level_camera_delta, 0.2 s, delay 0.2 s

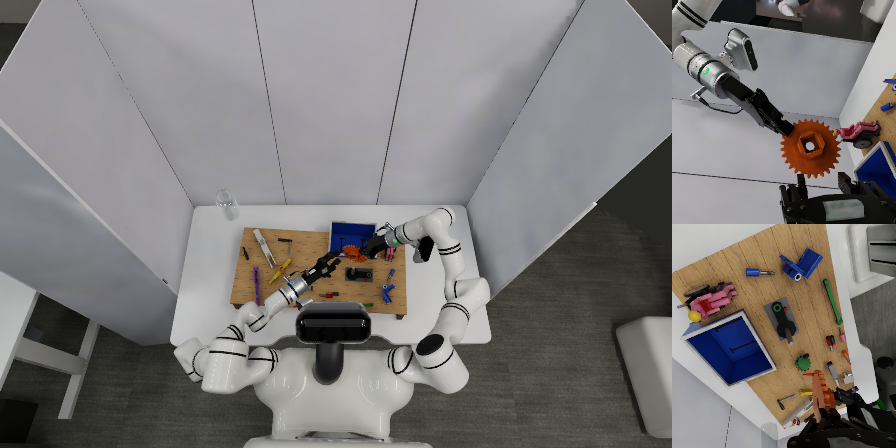R 110 1172 552, -57 82 10, -38 -14 -92, 6. L 22 1217 543, 77 3 64, 8 99 -14, 43. Camera 1510, 2 87 48, 100 -2 0

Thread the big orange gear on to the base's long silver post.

R500500500500500500494 L515494485494501489501
